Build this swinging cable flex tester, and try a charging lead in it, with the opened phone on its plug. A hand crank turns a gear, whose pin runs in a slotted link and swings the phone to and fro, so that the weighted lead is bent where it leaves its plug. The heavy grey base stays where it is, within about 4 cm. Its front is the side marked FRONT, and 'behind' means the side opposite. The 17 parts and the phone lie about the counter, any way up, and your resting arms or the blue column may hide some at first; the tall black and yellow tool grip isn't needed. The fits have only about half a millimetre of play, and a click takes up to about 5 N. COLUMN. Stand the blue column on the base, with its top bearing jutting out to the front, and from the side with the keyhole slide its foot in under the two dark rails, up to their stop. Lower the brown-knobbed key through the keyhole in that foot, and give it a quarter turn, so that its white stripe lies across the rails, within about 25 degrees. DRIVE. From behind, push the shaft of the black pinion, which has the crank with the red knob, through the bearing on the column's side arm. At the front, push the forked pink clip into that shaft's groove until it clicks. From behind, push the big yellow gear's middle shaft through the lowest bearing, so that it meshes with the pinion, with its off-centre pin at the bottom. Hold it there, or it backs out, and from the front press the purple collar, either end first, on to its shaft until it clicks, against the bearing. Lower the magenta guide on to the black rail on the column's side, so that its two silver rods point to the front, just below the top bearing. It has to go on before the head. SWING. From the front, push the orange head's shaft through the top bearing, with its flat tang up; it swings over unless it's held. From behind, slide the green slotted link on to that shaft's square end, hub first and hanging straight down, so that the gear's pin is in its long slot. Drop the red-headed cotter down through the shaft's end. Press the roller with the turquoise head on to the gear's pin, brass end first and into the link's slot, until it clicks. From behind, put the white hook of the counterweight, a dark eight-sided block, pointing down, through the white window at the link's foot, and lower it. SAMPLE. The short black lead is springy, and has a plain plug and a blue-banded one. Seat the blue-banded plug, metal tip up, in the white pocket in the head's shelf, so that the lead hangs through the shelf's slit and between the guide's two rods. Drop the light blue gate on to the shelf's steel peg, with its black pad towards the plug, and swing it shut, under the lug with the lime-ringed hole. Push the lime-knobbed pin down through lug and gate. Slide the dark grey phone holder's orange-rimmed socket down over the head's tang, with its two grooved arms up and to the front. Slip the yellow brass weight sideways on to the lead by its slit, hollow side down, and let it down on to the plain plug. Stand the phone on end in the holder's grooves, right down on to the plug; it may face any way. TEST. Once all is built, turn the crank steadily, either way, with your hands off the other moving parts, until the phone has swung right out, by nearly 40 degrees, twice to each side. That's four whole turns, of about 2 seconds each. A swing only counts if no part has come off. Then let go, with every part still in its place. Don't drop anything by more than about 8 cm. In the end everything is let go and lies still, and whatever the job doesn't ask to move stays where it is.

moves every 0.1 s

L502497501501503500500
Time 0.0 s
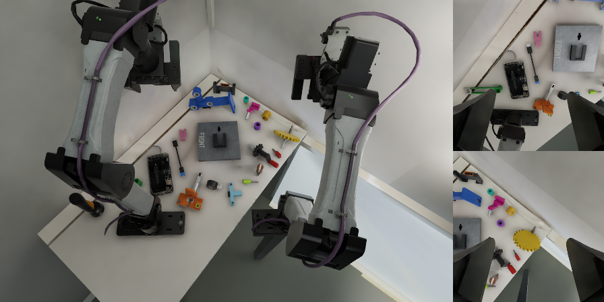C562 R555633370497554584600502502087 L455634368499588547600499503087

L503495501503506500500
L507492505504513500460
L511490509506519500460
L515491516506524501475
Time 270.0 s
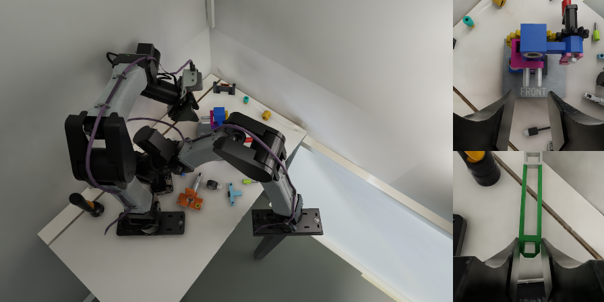C562 R422697330414550487485501599025 L479666371582557504505501400040

R505488497
R505488497
R504487497
R503486498
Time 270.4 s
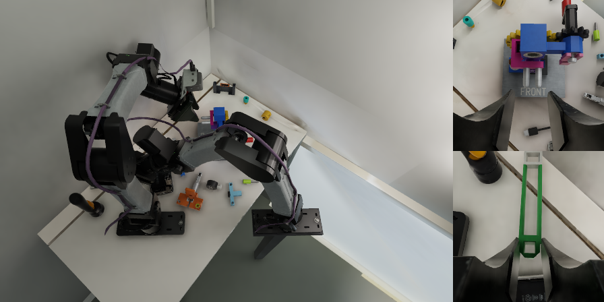C562 R423696330415551486485502599025 L479666371582557504505501400040

R502489499
R501495499
hold
R501503499
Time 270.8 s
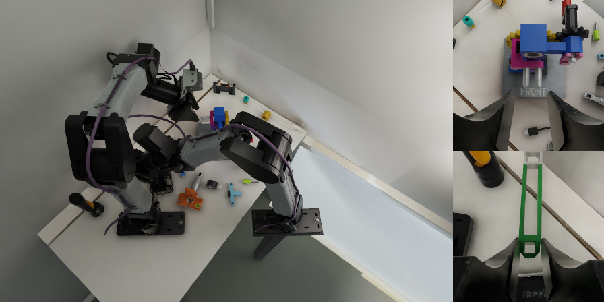C562 R424694329415550487485502599025 L479666371582557504505501400040

R500503499
R500502499
R500502499
R500502500
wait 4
R504499504502500501490
R508496507504499501490
R520490511509499501490
R530483512513499500490
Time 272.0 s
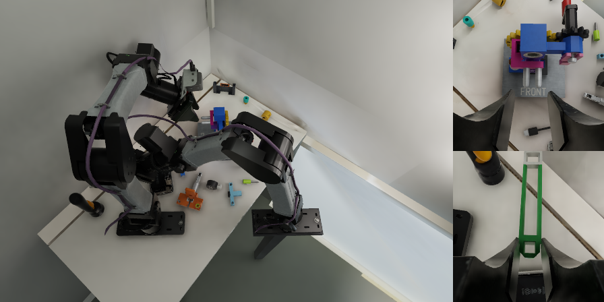C562 R426693330415550487484498599025 L479666371582557504505501400040

R539476514515501499490
R541473516515502497490
R541479514514503494490
R543486512511504491490
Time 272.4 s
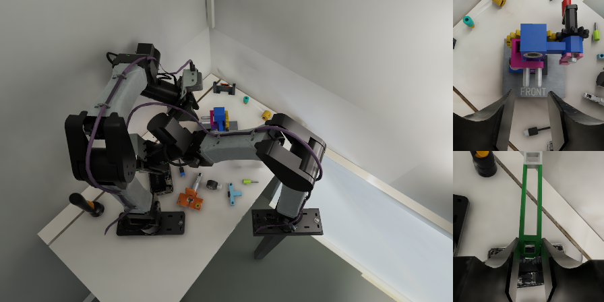C562 R435681334413549495485484598025 L479666371582557504505501400040

R547491509509505489490
R550491508507506488490
R539498507505505490490
R539497506504505490490
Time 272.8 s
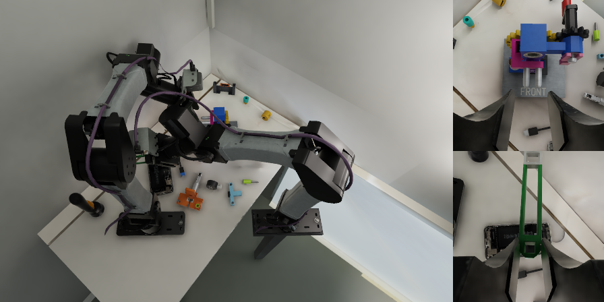C562 R445673336415553503488476596025 L479666371582557504505501400040

R542498505503506489490
R548493505502507488490
R539495504502506490490
R539494503501506490490
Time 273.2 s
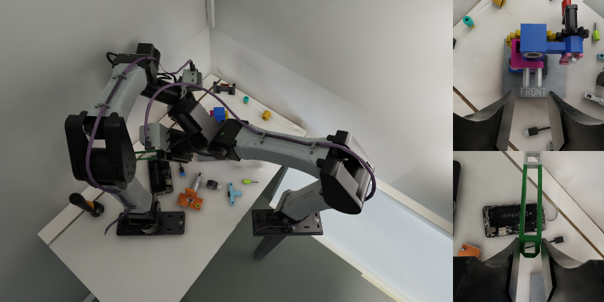C562 R456668337419557508492474596025 L479666371582557504505501400040

R540492503501507489490
R545485505501508489490
R535483505502507492490
R535481505502507493490 L499500498499499500500
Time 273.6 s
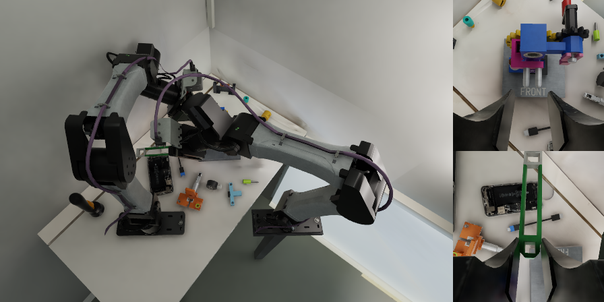C562 R466663338423563514496474596025 L479666371582557504505501400040

R539485503501508491490 L498499497499497501500
R546483504500510489490 L497498496499496501500
R536485504501508491490 L497498496499496501500
R538486503500509491490 L496498492499493502500
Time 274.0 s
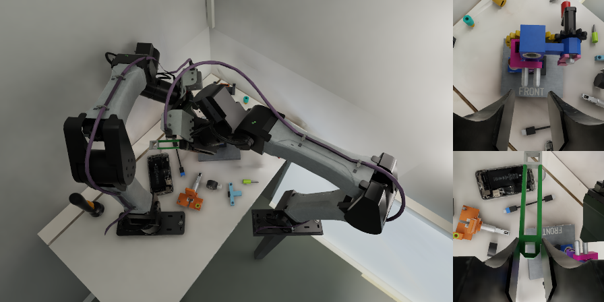C562 R475657339428566520502473596025 L479665370582556506507500400040

R542489502498510490490 L495498488499490503500
R549486502497513488490 L493498485498487505500
R538487501499510491490 L494498491499490505500
R539488500498511491490 L493500490499488505500
